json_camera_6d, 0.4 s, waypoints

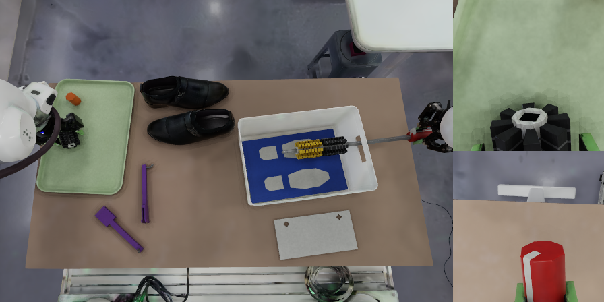R 544 -43 778, -5 22 97, 12 97 -21, 29. L -492 -45 858, 0 24 97, 90 -42 10, 67. Camera 847, 0 -23 -97
{"right": {"position": [0.544, -0.043, 0.778], "rotation": [0.991, -0.111, 0.075, 0.125, 0.969, -0.215], "gripper": 0.029}, "left": {"position": [-0.492, -0.045, 0.858], "rotation": [-0.430, -0.877, 0.214, 0.903, -0.417, 0.104], "gripper": 0.067}}

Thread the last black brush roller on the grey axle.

{"right": {"position": [0.544, -0.041, 0.777], "rotation": [0.991, -0.118, 0.069, 0.117, 0.993, 0.006], "gripper": 0.000}, "left": {"position": [-0.492, -0.045, 0.858], "rotation": [-0.430, -0.877, 0.213, 0.903, -0.417, 0.104], "gripper": 0.010}}
